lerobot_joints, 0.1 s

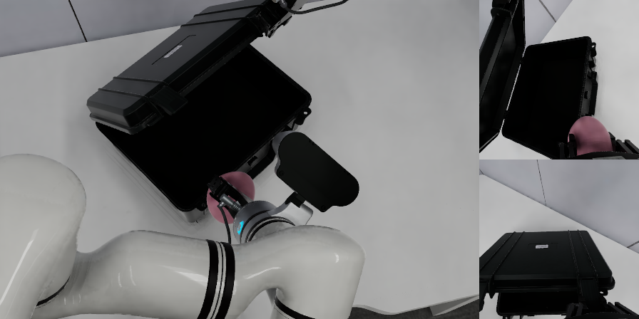R joints 83 98 -89 -31 47 85 -11, 524 -91 290, 26 17 -95, 56 -83 0, 22. L joints -85 -120 158 79 -34 -88 -64, 353 -4 153, 58 8 -81, -57 -67 -48, 48. Camera 106 38 824, 41 -8 -91, -19 -98 0
{"right_j1.pos": 82.8, "right_j2.pos": 97.8, "right_j3.pos": -89.4, "right_j4.pos": -30.7, "right_j5.pos": 47.1, "right_j6.pos": 85.0, "right_j7.pos": -10.7, "right_grip.pos": 37, "left_j1.pos": -85.2, "left_j2.pos": -119.9, "left_j3.pos": 158.0, "left_j4.pos": 79.3, "left_j5.pos": -34.1, "left_j6.pos": -87.7, "left_j7.pos": -64.4, "left_grip.pos": 77}

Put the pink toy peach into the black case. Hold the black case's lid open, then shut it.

{"right_j1.pos": 86.3, "right_j2.pos": 97.4, "right_j3.pos": -89.1, "right_j4.pos": -25.5, "right_j5.pos": 47.5, "right_j6.pos": 83.5, "right_j7.pos": -12.0, "right_grip.pos": 18, "left_j1.pos": -85.8, "left_j2.pos": -119.1, "left_j3.pos": 157.9, "left_j4.pos": 79.4, "left_j5.pos": -34.4, "left_j6.pos": -87.8, "left_j7.pos": -63.9, "left_grip.pos": 49}
